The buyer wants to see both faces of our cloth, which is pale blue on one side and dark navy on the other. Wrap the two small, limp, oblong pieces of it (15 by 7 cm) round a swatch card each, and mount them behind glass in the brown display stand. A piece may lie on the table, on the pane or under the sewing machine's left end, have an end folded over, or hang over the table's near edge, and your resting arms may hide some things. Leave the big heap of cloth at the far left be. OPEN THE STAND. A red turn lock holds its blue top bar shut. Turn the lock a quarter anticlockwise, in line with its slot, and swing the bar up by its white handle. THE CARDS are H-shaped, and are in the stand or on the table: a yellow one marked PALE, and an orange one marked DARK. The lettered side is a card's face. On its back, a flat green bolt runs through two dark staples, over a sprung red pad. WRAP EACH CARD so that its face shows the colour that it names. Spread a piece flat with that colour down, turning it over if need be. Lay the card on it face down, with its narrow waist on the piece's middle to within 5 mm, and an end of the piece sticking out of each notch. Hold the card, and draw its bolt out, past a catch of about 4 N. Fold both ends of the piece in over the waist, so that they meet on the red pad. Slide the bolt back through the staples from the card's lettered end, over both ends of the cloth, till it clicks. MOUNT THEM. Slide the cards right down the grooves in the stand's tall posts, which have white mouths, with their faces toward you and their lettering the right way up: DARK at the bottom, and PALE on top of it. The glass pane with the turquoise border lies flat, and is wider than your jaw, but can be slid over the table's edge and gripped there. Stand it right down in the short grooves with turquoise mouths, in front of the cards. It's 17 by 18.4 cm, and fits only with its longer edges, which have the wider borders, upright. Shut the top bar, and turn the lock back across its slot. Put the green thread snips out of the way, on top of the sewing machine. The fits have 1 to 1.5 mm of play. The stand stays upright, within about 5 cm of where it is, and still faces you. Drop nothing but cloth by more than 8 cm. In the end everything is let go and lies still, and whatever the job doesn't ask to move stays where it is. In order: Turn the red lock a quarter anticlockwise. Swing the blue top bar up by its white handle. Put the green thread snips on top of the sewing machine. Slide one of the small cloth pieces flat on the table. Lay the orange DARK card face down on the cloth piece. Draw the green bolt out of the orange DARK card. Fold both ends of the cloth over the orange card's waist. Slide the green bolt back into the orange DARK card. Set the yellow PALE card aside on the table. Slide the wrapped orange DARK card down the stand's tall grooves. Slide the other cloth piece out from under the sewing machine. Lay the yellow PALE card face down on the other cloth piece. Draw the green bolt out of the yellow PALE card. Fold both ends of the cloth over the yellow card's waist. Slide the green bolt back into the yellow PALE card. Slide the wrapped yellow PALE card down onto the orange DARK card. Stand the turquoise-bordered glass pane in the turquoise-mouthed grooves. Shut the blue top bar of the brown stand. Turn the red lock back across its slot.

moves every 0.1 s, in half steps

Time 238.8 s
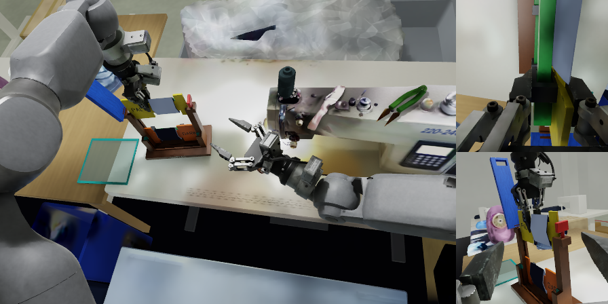C563 R468657342417490555555500583078e605620272 L414670374499600502503502400025e417570286

L500514500
L500514498
L500514498
L500512498
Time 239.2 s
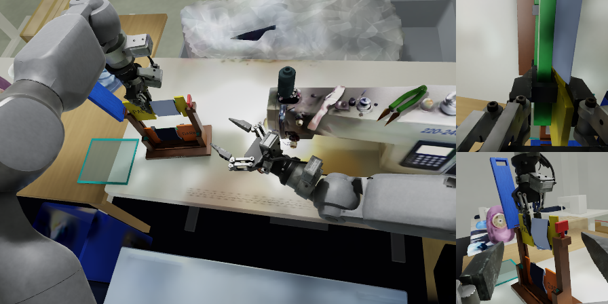C563 R468657342417490555555500583078e605620272 L414673374499600502503502400025e417571286

L500508498
hold
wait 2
L498506500
L498510500
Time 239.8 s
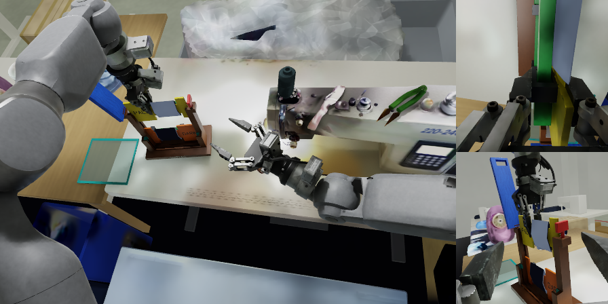C563 R468657342417490555555500583078e605620272 L414674374499600502503502400025e417572287

L498512498
L498514498
L500512500
L500512500
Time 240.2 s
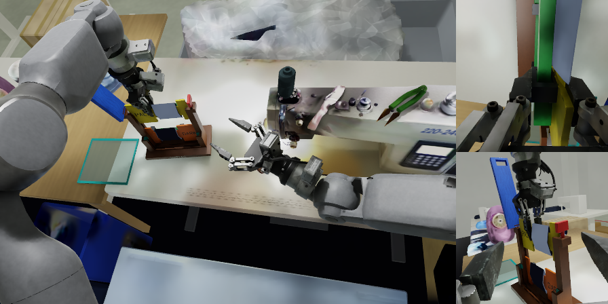C563 R468657342417490555555500583078e605620272 L414676374499600502503502400025e417573287

L500512500
L500510500
L500512498
L500514500
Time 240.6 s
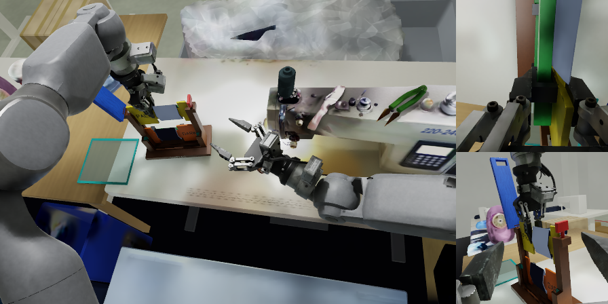C563 R468657342417490555555500583078e605620272 L414679374499600502503502400025e417574287

L500512500
L500510500
L500512500
L500510500
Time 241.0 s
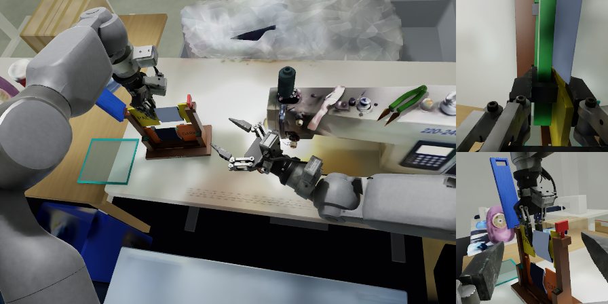C563 R468657342417490555555500583078e605620272 L414681374499600502503502400025e417575288

L500510500
L500512500
L500512500
L500512498
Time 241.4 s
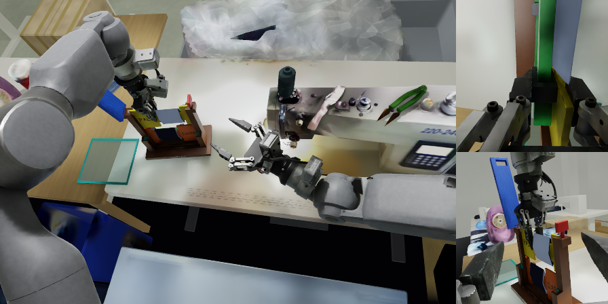C563 R468657342417490555555500583078e605620272 L414683374499600502503502400025e417575288

L500512500
L500512500
L500506500
hold
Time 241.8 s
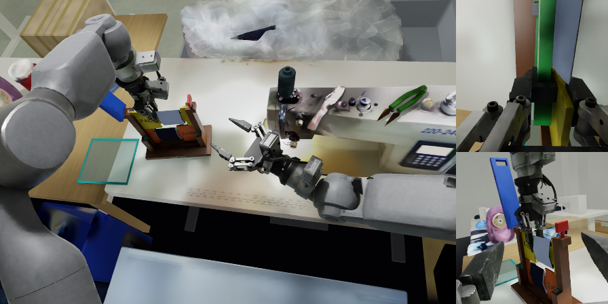C563 R468657342417490555555500583078e605620272 L414685374499600502503502400025e417576289

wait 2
L500500500500500500507
hold
L500500500500500500517
L500498502500500500517
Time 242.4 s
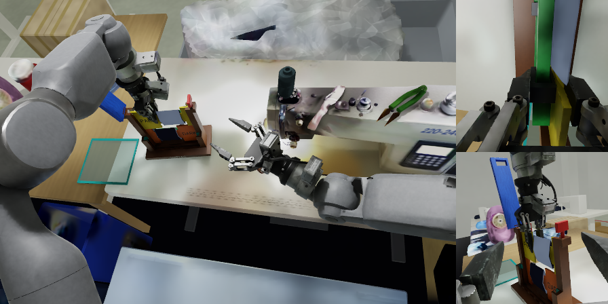C563 R468657342417490555555500583078e605620272 L414685373499600501503501400032e417576289

L500460502500500500514
L500420504502500500505
L501394510
L501396508
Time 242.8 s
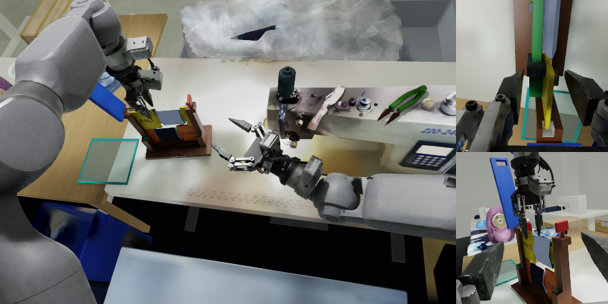C563 R468657342417490555555500583078e605620272 L414672373499600501504501400041e416571285

L495432476503492496500
L490464449505484491500
L486486433501484490500
L491494429499486490500
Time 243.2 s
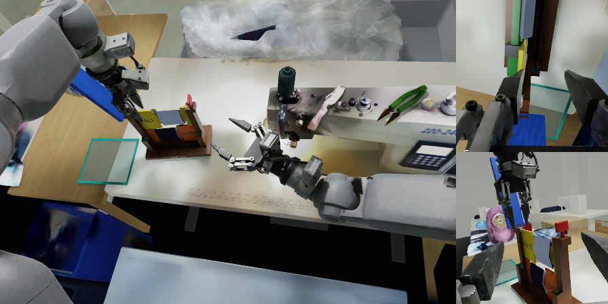C563 R468657342417490555555500583078e605620272 L411665364504600503514502401041e409562276

L491492431501484490500
L487492427503482490500
L481498428503478490500
L475504429503476488500
